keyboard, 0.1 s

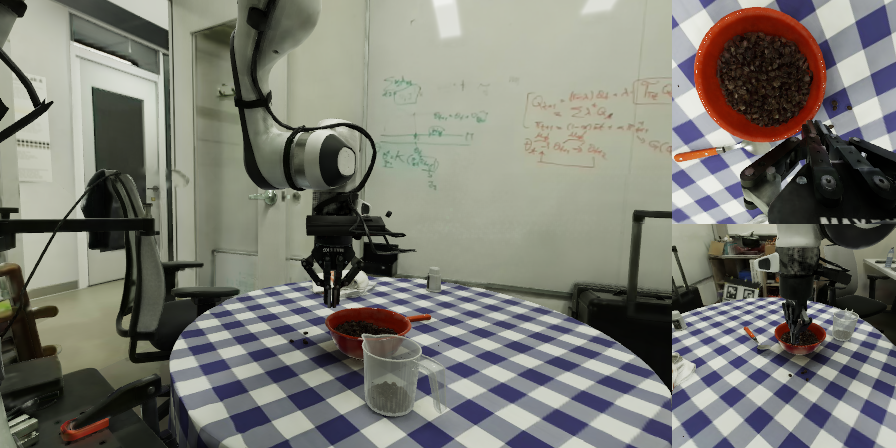R -5 216 682, -2 100 0, -99 -2 -12, 6. Camera 298, 0 9 100, 100 -2 0

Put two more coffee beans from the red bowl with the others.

> a13 f2 w4 x6
